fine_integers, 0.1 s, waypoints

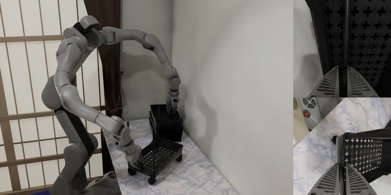R 437 -233 102, 13 49 -86, 22 83 51, 18. L 423 488 138, -16 31 -94, -89 -45 0, 22. Camera 972 -1612 1061, -32 88 -34, 94 34 0
43658,-23332,10167,3816,29458,7990,1789,42305,48770,13802,-24877,15377,4443,2167

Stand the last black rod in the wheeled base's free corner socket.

43655,-23319,10166,3789,29490,8014,1475,42276,48796,13747,-24867,15333,4364,2352
